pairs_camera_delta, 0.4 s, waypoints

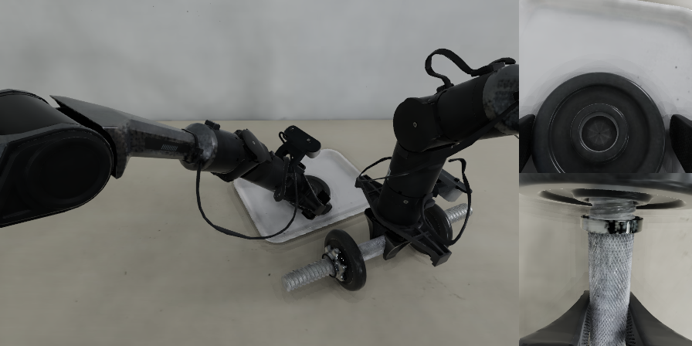R 200 114 476, 2 77 64, 39 58 -72, 24. L 97 38 604, 58 30 76, 55 54 -64, 100. Camera 446, -2 -75 -66

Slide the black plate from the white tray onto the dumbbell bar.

R: position x=-5 y=-30 z=-9 rotation rx=+4.0 ry=-1.3 rz=+0.6 grip=-24 | L: position x=+0 y=-2 z=+1 rotation rx=+0.6 ry=-0.2 rz=-0.6
